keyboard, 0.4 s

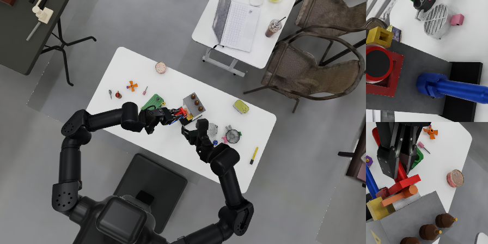R 37 1078 81, -32 74 59, 95 26 18, 69. L -27 1147 154, 70 68 21, -50 27 82, 24. Camera 1383, 0 100 10, 100 0 0

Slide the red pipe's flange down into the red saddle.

L> f6 x11
